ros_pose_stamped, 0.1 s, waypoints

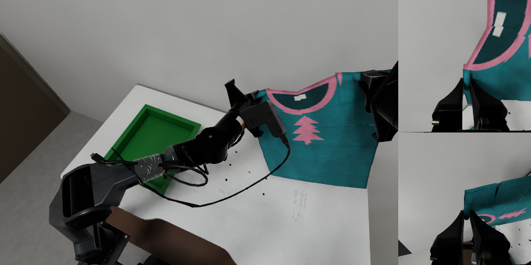R 451 -183 544, 91 25 -34, -23 -39 -89, 12. L 485 -3 391, 96 -20 -19, -28 -69 -66, 12. Camera 84 0 788, 49 21 -84, 38 -92 0
right_pose: {position: {x: 0.4508, y: -0.1826, z: 0.5443}, orientation: {x: -0.720, y: 0.387, z: -0.419, w: 0.396}}
right_gripper: {position: 0.0116}
left_pose: {position: {x: 0.4849, y: -0.0035, z: 0.3909}, orientation: {x: -0.686, y: 0.354, z: -0.613, w: 0.167}}
left_gripper: {position: 0.0116}

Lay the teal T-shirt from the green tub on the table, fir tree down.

right_pose: {position: {x: 0.4881, y: -0.1901, z: 0.5168}, orientation: {x: -0.630, y: 0.496, z: -0.329, w: 0.499}}
right_gripper: {position: 0.0000}
left_pose: {position: {x: 0.5028, y: 0.0526, z: 0.4705}, orientation: {x: -0.606, y: 0.405, z: -0.572, w: 0.376}}
left_gripper: {position: 0.0000}
